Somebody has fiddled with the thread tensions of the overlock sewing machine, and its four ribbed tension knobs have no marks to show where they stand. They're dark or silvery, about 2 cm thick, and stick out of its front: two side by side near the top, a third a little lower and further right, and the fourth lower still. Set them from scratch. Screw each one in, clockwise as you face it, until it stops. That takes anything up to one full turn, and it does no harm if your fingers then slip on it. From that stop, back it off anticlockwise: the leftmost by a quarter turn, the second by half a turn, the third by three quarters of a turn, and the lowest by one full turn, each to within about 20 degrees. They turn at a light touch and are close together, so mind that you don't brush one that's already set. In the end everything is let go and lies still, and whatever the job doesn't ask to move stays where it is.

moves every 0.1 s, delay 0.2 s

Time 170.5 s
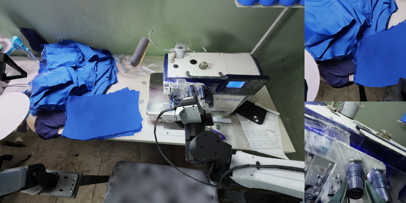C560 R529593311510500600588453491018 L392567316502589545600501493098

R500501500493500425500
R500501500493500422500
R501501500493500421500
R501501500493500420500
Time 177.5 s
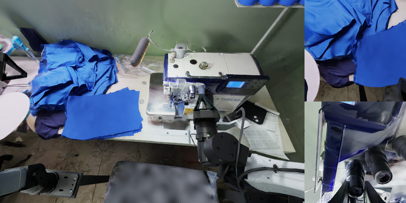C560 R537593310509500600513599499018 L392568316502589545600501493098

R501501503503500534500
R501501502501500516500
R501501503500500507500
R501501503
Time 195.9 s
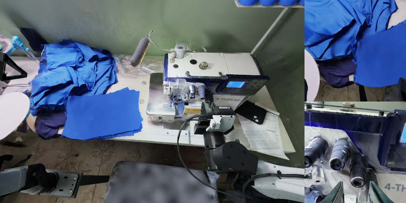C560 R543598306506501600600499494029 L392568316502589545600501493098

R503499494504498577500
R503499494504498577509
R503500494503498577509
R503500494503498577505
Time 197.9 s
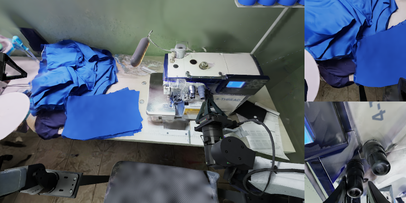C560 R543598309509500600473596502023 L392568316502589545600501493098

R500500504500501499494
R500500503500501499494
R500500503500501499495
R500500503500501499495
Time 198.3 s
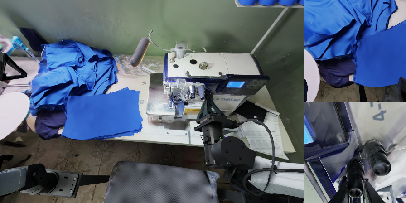C560 R543598309509500600473596502018 L392568316502589545600501493098

R500500503500501499507
R500500503
R500500503
R500500503
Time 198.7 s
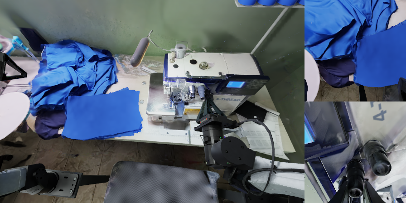C560 R543598309509500600473596502018 L392568316502589545600501493098

R500500503
R500500503498501479500
R500500503496501459500
R500500503495501442500
R500500503494501434500
R500500503493501430500
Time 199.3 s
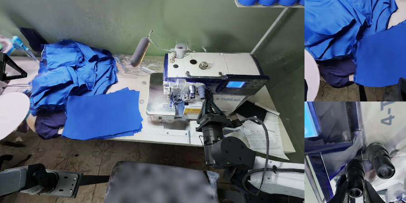C560 R543598309509500600495600501018 L392568316502589545600501493098

R500500503493501428500
R500500503493501427500
R500500503493501426500
R500500503493501425500
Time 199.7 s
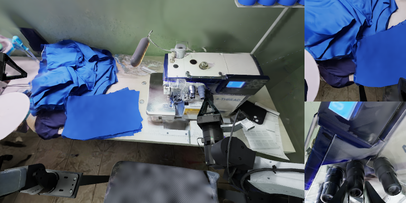C560 R543598309509500600557582495018 L392568316502589545600501493098

R500500503493501425500
R500500503493501425500
R500500503493501426500
R500500503493501426500
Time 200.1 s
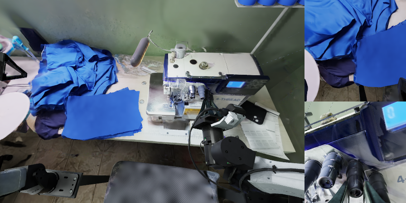C560 R543598309509500600597524491018 L392568316502589545600501493098

R500500503493501426500
R500500503495501447500
R500500503497501467500
R501500503498501484500
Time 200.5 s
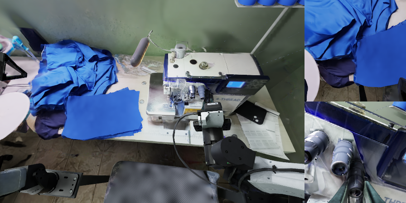C560 R543598309509500600589455492018 L392568316502589545600501493098

R500500503499501492500
R500500503500501497500
R501500503
R501500503
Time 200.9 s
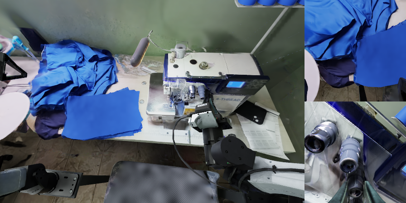C560 R543598309509500600578438493018 L392568316502589545600501493098

R500500503
R500501503
R500500497500499500514
R499500490499497500510
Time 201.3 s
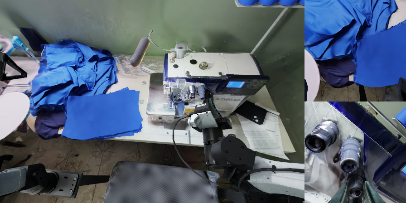C560 R543598309509500600577437493018 L392568316502589545600501493098

R499500486499495500500
R500499483500495501500
R505504483500496496500
R510511486500497491500
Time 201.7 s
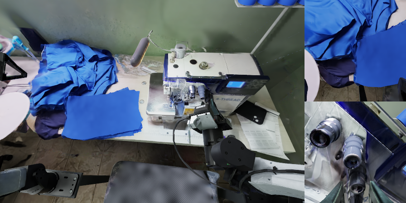C560 R543599308508501600576435494029 L392568316502589545600501493098

R515517490499498486500
R514521493498498483500
R510520496497499484500
R507514497498499488500
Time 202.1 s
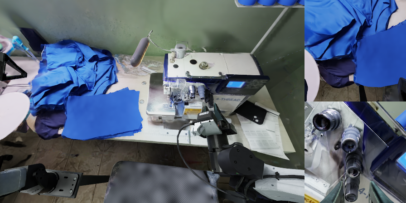C560 R546600304505499600572431495029 L392568316502589545600501493098

R507510498499499492500
R506509498498500475500
R505508498497500457500
R505505497497500443500
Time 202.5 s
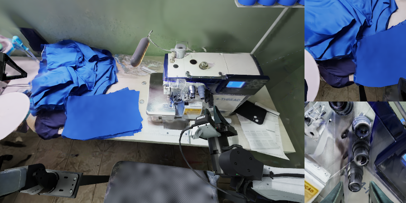C560 R547604304504499600563423497029 L392568316502589545600501493098

R505505497497500436500
R505505497497500432500
R505505498497501431500
R505505502497502445500
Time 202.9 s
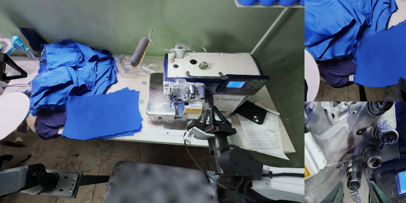C560 R547604304504500600517401499029 L392568316502589545600501493098

R506505505497503460500
R505503507498503474500
R502502506499503484500
R500501507499502491500
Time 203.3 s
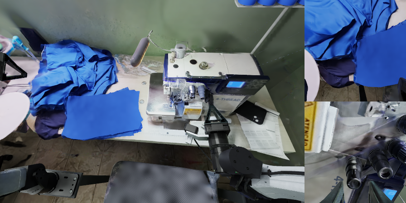C560 R548605305505500600469405501029 L392568316502589545600501493098

R500500507500502496500
R501499506
R500500503
R500499501500501500495
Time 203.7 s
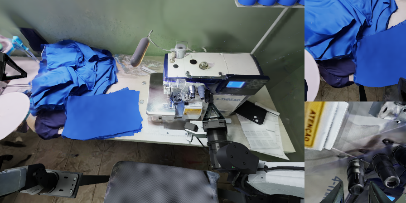C560 R549605307508500600457410503029 L392568316502589545600501493098

R500499501500500501495
R500499501500500501494
R500500500500500501494
R500499500500500501494
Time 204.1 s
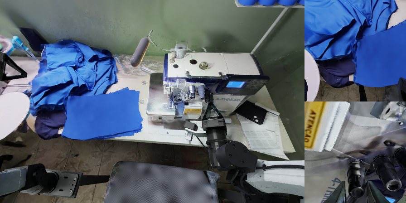C560 R549605308509500600456410504023 L392568316502589545600501493098

R500500500500500501494
R500500502500501501494
R501500503500501501495
R501500503500501501495
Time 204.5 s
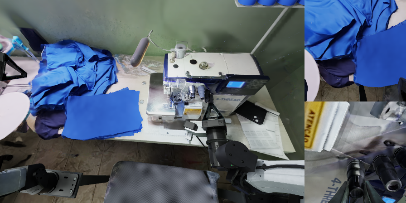C560 R549605308509500600456410504018 L392568316502589545600501493098

R500500503500501501507
R500500503
R501500503
R500500503
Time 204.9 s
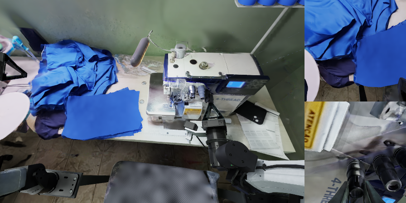C560 R549605308509500600456410504018 L392568316502589545600501493098

R500500503
R501500503
R501500503
R500500503502501524500
R500500503504501547500
R500500503506501565500
R501500503507501575500
R501500503507500580500
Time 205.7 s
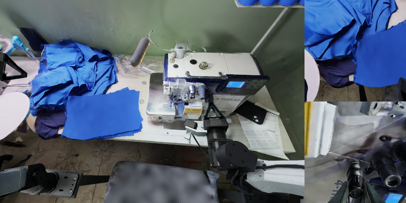C560 R549605308509500600478402502018 L392568316502589545600501493098

R500500503507500582500
R500500503507500583500
R501500503508500584500
R500500503508500584500
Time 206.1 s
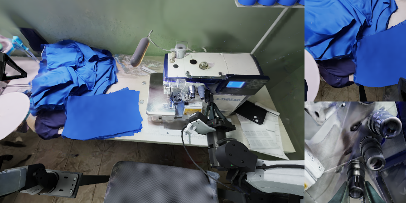C560 R549605308509500600551414495018 L392568316502589545600501493098

R500500503507500584500
R500500503507500584500
R500500503508500584500
R500499503508500584500
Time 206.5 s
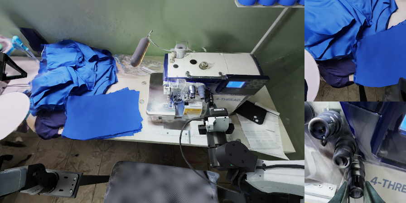C560 R549605308509500600597478491018 L392568316502589545600501493098

R500500503507500583500
R500500503508500584500
R500500503508500584500
R500500503508500583500
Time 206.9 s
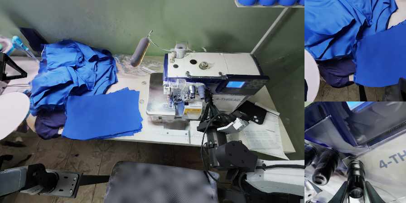C560 R549605308509500600583555492018 L392568316502589545600501493098

R500500503508500584500
R500500500500500500500
R500500500500500500500
R500500500499500493500
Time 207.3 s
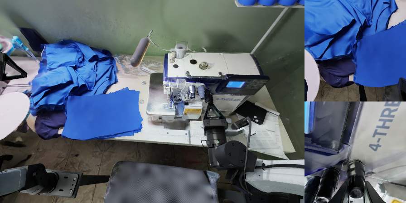C560 R548605308509500600526597498018 L392568316502589545600501493098

hold
hold
hold
hold
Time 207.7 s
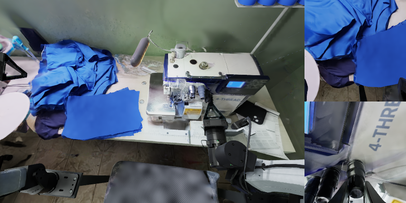C560 R548605308509500600529596497018 L392568316502589545600501493098

R500500501500500494500
R501500503499501487500
R501500503497501465500
R500500502495501447500
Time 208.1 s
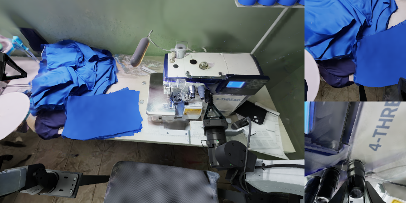C560 R548605308509500600530595497018 L392568316502589545600501493098

R501500502494502432500
R501500503493502425500
R501500503493502422500
R500499503493502421500
